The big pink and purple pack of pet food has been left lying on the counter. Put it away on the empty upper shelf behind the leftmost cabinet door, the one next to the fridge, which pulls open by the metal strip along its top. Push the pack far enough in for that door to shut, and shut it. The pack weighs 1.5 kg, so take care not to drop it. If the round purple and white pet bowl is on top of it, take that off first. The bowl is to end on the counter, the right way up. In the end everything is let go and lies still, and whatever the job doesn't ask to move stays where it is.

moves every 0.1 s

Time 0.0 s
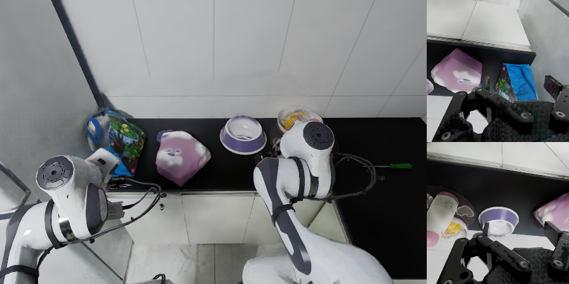C548 R556673386493587549402503482087e563632235 L420676359491588546402500481088e459633214

R489506508501496497460
R478512516501492493460
R471517522501492491460
R483511515501495495460
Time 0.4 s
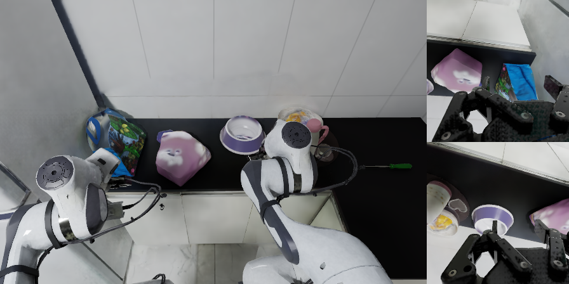C548 R547678391496587549405512472059e564626240 L420676359491588546402500481088e459633214

R484508513502495495460
R479510515502492493461
R471516521501492492471
R482511516501496495481
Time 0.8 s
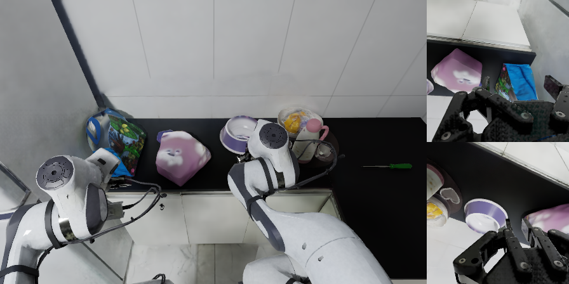C548 R538683398499586551409521463019e562620248 L420676359491588546402500481088e459633214

R484507514501495495491
R479510514502492493500
R472516521501491492500
R483511516501495495500
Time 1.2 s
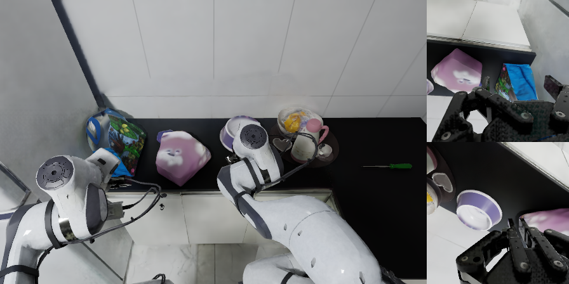C548 R530688404501585552416530454015e560614257 L420676359491588546402500481088e459633214

R484507515501495495500
R480509515502493493500
R471517520502492492500
R483511516501495494500
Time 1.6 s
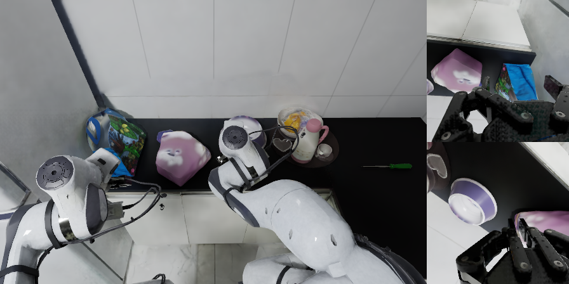C548 R521692409504584554424537447015e556610266 L420676359491588546402500481088e459633214

R484508513501495494500
R478509513502493493500
R469517517502491492500
R482511514501495495500
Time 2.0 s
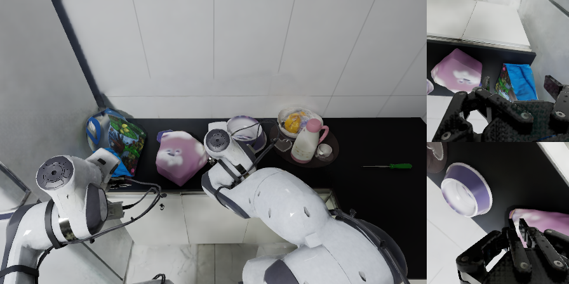C548 R511698415506583556435546439015e550607277 L420676359491588546402500481088e459633214

R483508507501495495500
R475510501502492492500
R466518501502491491500
R481510505501496495500
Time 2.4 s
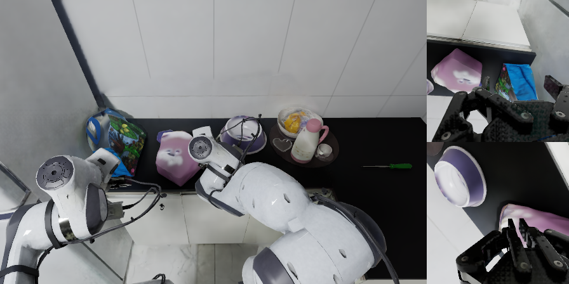C548 R502703415508581558446553434015e546607282 L420676359491588546402500481088e459633214

R483507500501496496500
R476509492502493494500
R466515487502492493500
R481510494501496495500
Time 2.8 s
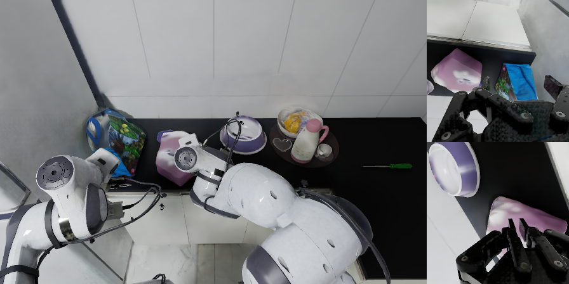C548 R491707412509579561458558431015e543607285 L420676359491588546402500481088e459633214

R482508496501496495500
R476510491501493494500
R468514486501492493500
R481508493501496495500
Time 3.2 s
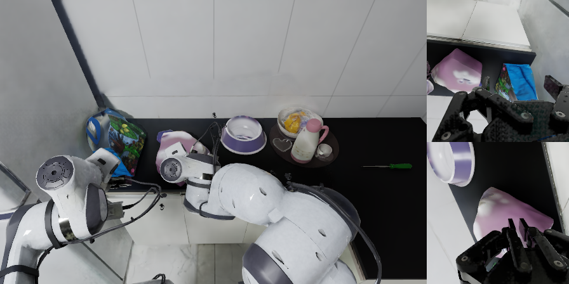C548 R482711408510578562469562428015e541607288 L420676359491588546402500481088e459633214

R481509494502496496500
R476513490503493495500
R469517485503493494500
R481510493503496496500
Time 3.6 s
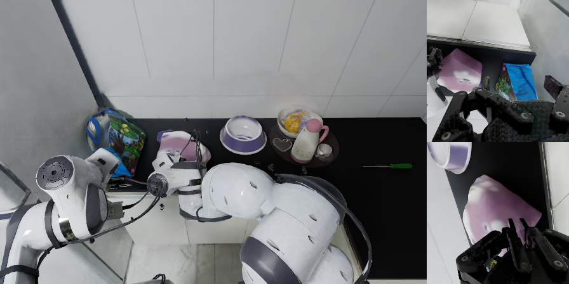C548 R472716403510574566481567428015e539607294 L420676359491588546402500481088e459633214

R484512494505496497500
R482518489507494496500
R475524483509493496500
R484513492506496498500
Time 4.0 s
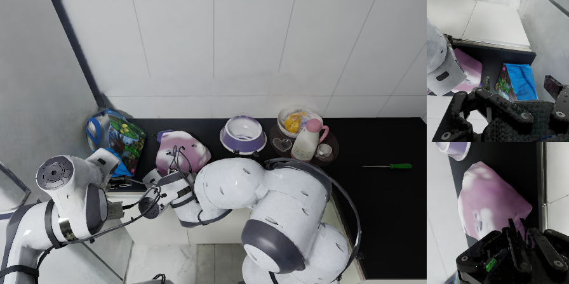C548 R464723397509567574491574434015e539608304 L420676359491588546402500481088e459633214

R488515494507496500500
R486520489510495499500
R483525483512495499500
R485526487512495499500
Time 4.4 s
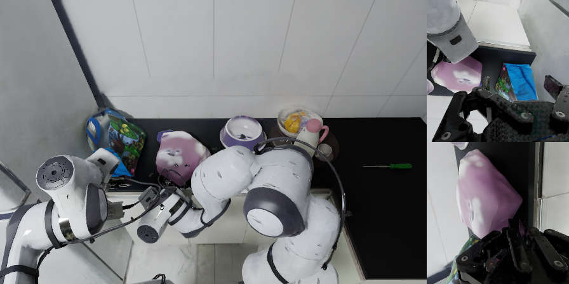C548 R459732392504556583497583444015e538612320 L420676359491588546402500481088e459633214

R486525491513494500500
R488526490512495501500
R491529496511496500500
R491530505512496500500
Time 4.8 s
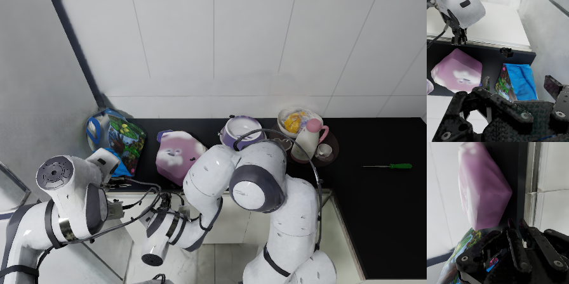C548 R455742389498541591501591459015e531621335 L420676359491588546402500481088e459633214

R491534505512496500500
R494522502507498500500
R497512506504499501500
R499509510504498501500
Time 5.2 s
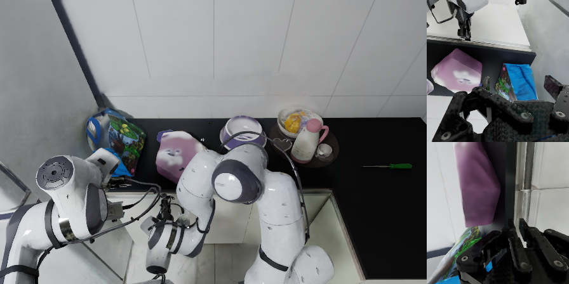C548 R453751391495532595501595469015e522631344 L420676359491588546402500481088e459633214

R500517509504498500500
R499516506503499500500
R497509505503499500500
R499506504
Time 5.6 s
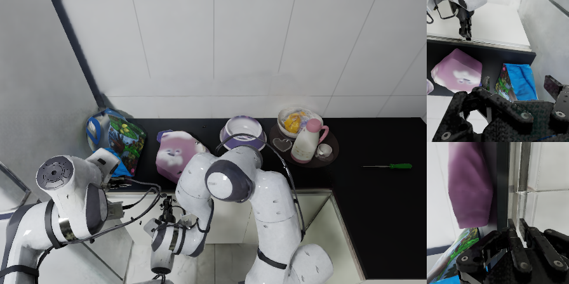C548 R453756394493527596502596473015e519636347 L420676359491588546402500481088e459633214

R500508503502500501500
R499507504
R498507504502499500500
R499507504
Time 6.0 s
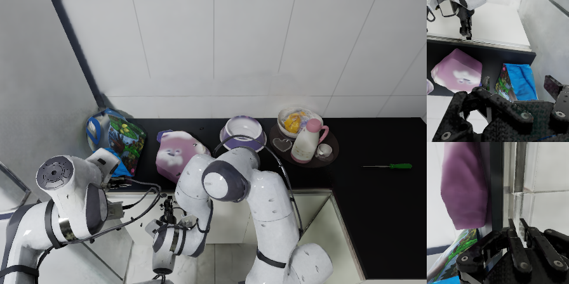C548 R453758395493526596502597474015e518639349 L420676359491588546402500481088e459633214

R499505503
R499503501
hold
hold
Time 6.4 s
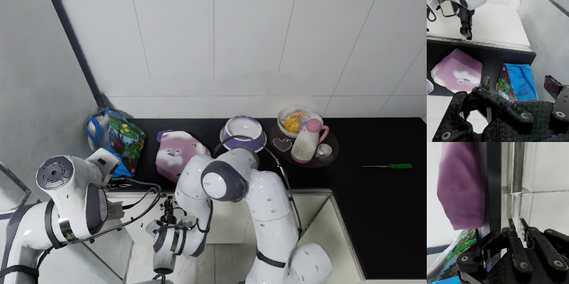C548 R453760396493525597502597475015e517640349 L420676359491588546402500481088e459633214

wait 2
R499499503501500500500
R499499506
R498499507
R498500505501500500500
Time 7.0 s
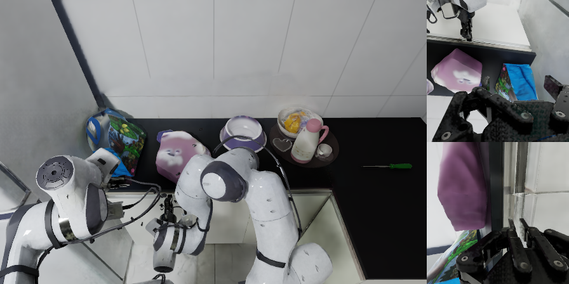C548 R453759397493524597502597476015e517640349 L420676359491588546402500481088e459633214

R498500506
R499501507
R499501506
R499501505
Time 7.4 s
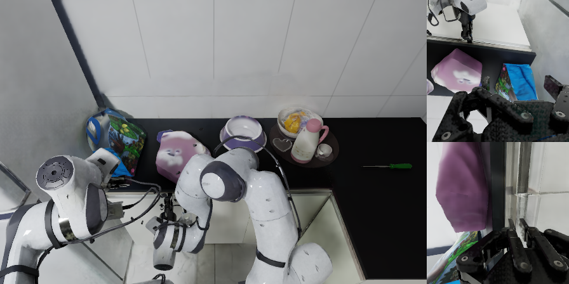C548 R452759400493523597502597477015e517641350 L420676359491588546402500481088e459633214

R499501506
R499502508
R499503508
R500500500
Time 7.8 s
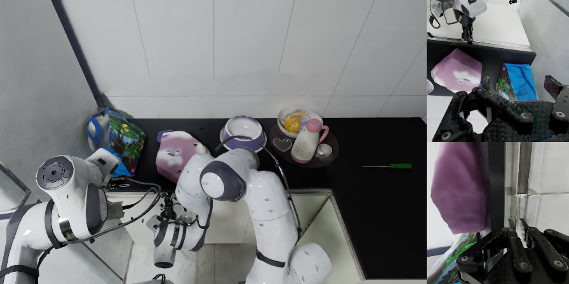C548 R452760402493523597502597477014e517641350 L420676359491588546402500481088e459633214

R500500500
hold
hold
hold
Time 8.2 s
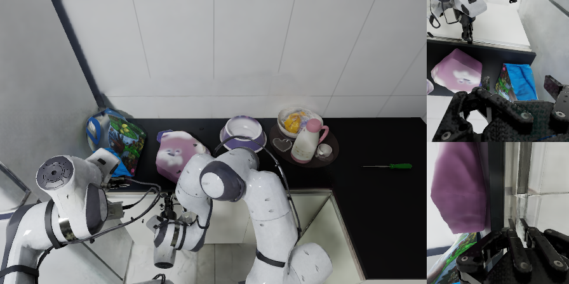C548 R452760402493523597502597477014e517642350 L420676359491588546402500481088e459633214

R500500500500500500485
R500500500500500500485
R500500500500500500488
hold
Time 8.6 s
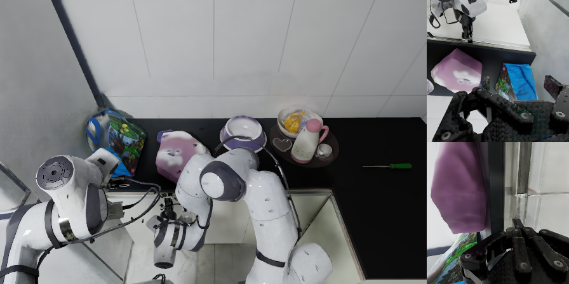C548 R452760402493523597502597477002e516642350 L420676359491588546402500481088e459633214

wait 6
R499500487500505500498
R499500473500510500498
R499500476500508500498
R498500479500507500498
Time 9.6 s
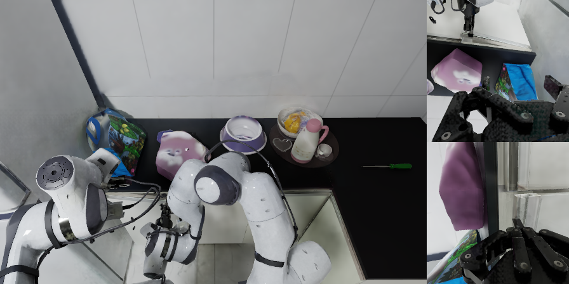C548 R452760393502523597500597477001e511644348 L420676359491588546402500481088e459633214

R498500487500507500498
R497500481500508500500
R496499484501504500500
R499500490500504500500
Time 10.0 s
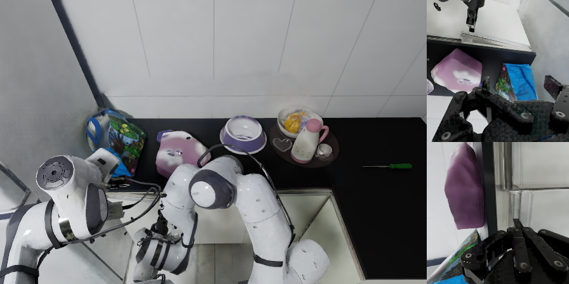C548 R451760387510523597498597477000e507647346 L420676359491588546402500481088e459633214

R500501494499504500500
R497501490499504500500
R497499489500503500500
R498500492500503500500
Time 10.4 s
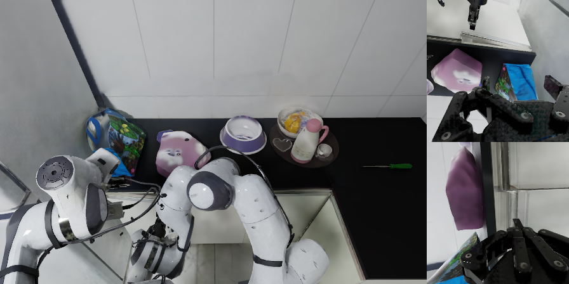C548 R450760384515523596497597477000e505648346 L420676359491588546402500481088e459633214

R499500493500503500500
R499501493500503500500
R498500492501503500500
R499500495
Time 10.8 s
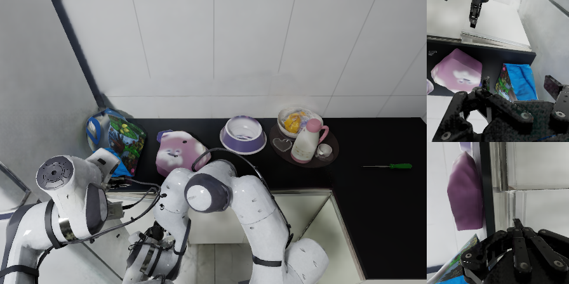C548 R449760382518523596497597477000e504649345 L420676359491588546402500481088e459633214

hold
hold
hold
hold
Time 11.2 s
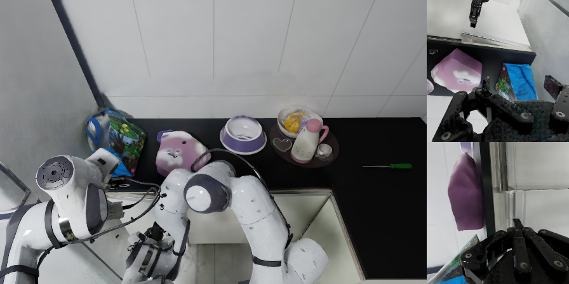C548 R449760382519523596496597478000e503650345 L420676359491588546402500481088e459633214

hold
R502500507499496501514
R503499515499492501512
R506499522499490501509
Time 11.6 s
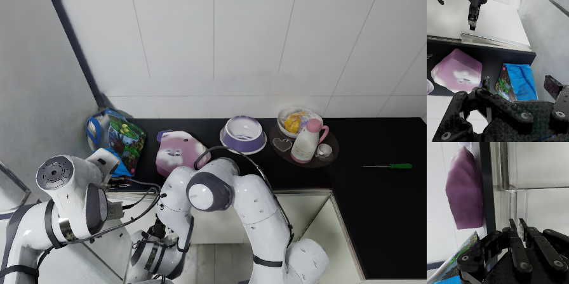C548 R449760384513523596497597477012e505648345 L420676359491588546402500481088e459633214

R505500520499491500500
R501500510500494500500
R500498507500496500500
R500498508500496500500
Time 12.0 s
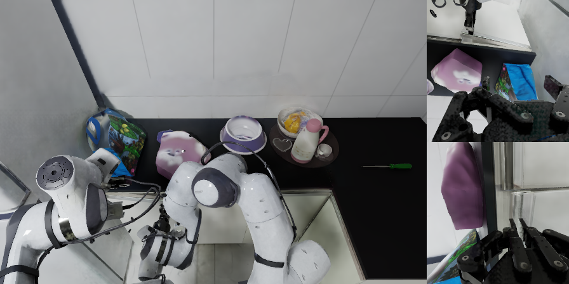C548 R451760390504524597499597476011e510644347 L420676359491588546402500481088e459633214

R501499511
R502500510
R499500507
R498500507
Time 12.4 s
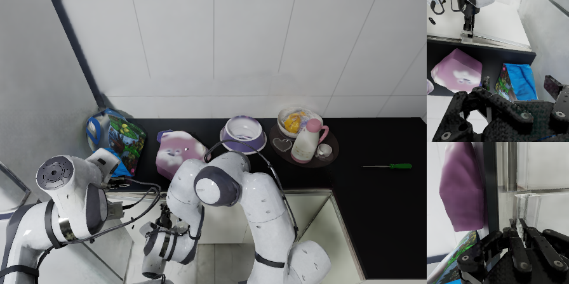C548 R452760393503525597499597475011e512643347 L420676359491588546402500481088e459633214

R499500506
R500500506
R500499506
R499499506
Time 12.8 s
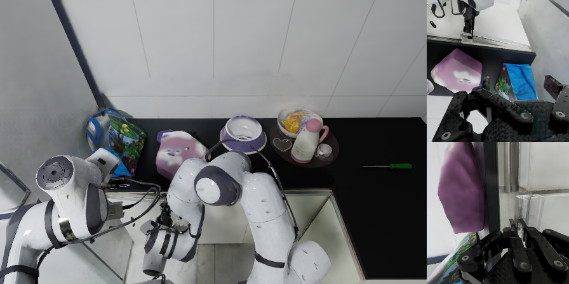C548 R452760395503524597499597476011e512643347 L420676359491588546402500481088e459633214

R499499503
hold
hold
hold
R499500501500500500488
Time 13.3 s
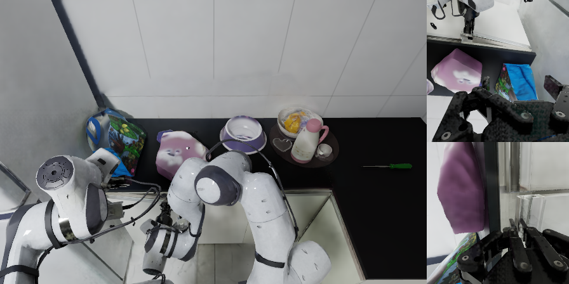C548 R452760396503525597499597475010e512643347 L420676359491588546402500481088e459633214

R499500500500500500488
R499499494500502500491
R498498489501505500495
R497498482501507500495
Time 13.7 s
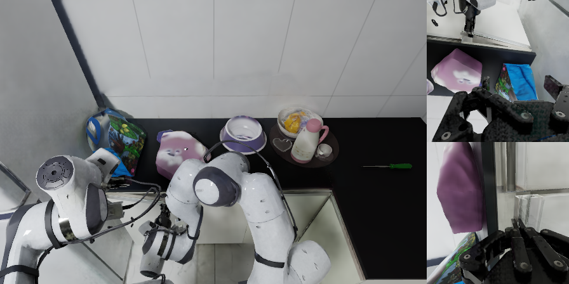C548 R452761394505525597499597475005e511643347 L420676359491588546402500481088e459633214

R497498483501507500495
R497498486501506500495
R498498494500503500495
R498498495500503500495
